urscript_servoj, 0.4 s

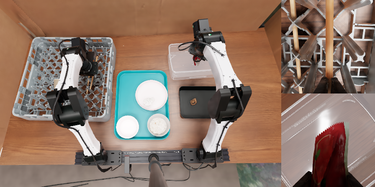R joints 5 122 115 -64 17 37, 498 -267 184, 36 -27 -89, -57 -82 2, 30. L joints 9 122 103 -64 2 9, 439 306 109, 12 -2 -99, -4 -100 1, 6. Camera 38 30 914, 32 2 -95, -3 -100 -3
servoj([0.0807, 2.1298, 2.0023, -1.1090, 0.2948, 0.6377]) # right
rq_move(173) # right
servoj([0.1516, 2.1293, 1.7974, -1.1101, 0.0303, 0.1553]) # left
rq_move(239) # left

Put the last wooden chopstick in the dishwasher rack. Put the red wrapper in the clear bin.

servoj([-0.0268, 2.3247, 2.3331, -1.2064, 0.2385, 0.6486]) # right
rq_move(235) # right
servoj([0.1380, 2.2575, 1.8788, -1.1704, 0.0068, 0.1429]) # left
rq_move(250) # left
